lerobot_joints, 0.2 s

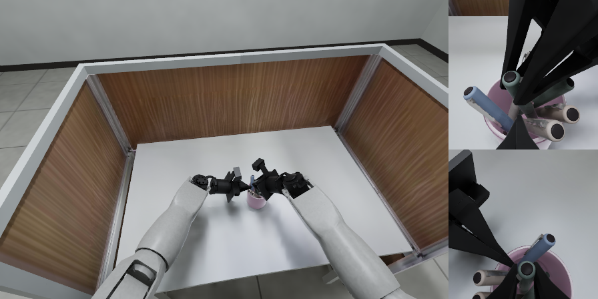R joints -14 -18 27 83 0 -38 30, 637 -58 132, 50 49 -71, 72 -70 2, 15. L joints 25 12 -31 -52 5 -10 58, 634 -30 106, 16 -92 -34, -99 -17 -1, 0. Torso joints -170. Base. Camera 158 61 879, 66 1 -75, 0 -100 -1
{"right_j1.pos": -13.5, "right_j2.pos": -17.9, "right_j3.pos": 26.7, "right_j4.pos": 82.9, "right_j5.pos": 0.5, "right_j6.pos": -38.0, "right_j7.pos": 29.8, "right_grip.pos": 17, "left_j1.pos": 25.0, "left_j2.pos": 11.8, "left_j3.pos": -30.9, "left_j4.pos": -52.1, "left_j5.pos": 4.6, "left_j6.pos": -10.3, "left_j7.pos": 58.4, "left_grip.pos": 0, "t1.pos": -170.0, "forward.pos": 0.0, "left.pos": 0.0, "turn_left.pos": 0.0}

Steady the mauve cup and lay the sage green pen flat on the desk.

{"right_j1.pos": -15.1, "right_j2.pos": -17.9, "right_j3.pos": 26.8, "right_j4.pos": 86.4, "right_j5.pos": 0.5, "right_j6.pos": -42.8, "right_j7.pos": 30.4, "right_grip.pos": 11, "left_j1.pos": 24.8, "left_j2.pos": 11.9, "left_j3.pos": -30.9, "left_j4.pos": -52.4, "left_j5.pos": 4.5, "left_j6.pos": -9.5, "left_j7.pos": 58.3, "left_grip.pos": 0, "t1.pos": -170.0, "forward.pos": -0.1, "left.pos": 0.1, "turn_left.pos": 0.0}
